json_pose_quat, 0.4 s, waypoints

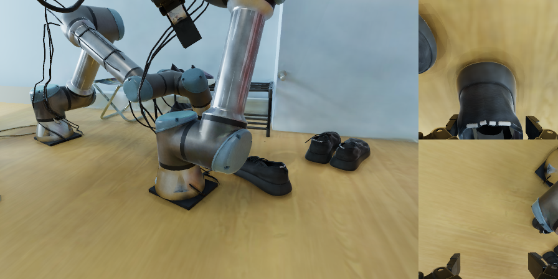R -214 -621 420, 31 -38 -87, 78 62 0, 87. L 292 -316 55, 53 11 -84, -19 98 0, 88. Camera -482 -831 426, 76 53 -38, 57 -82 -1
{"right": {"position": [-0.214, -0.621, 0.420], "rotation": [0.230, 0.421, 0.871, -0.109], "gripper": 0.087}, "left": {"position": [0.292, -0.316, 0.055], "rotation": [0.280, -0.091, 0.955, 0.029], "gripper": 0.088}}

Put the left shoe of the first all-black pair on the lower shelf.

{"right": {"position": [-0.214, -0.621, 0.421], "gripper": 0.088}, "left": {"position": [0.282, -0.267, 0.057], "rotation": [0.281, 0.027, 0.959, -0.004]}}
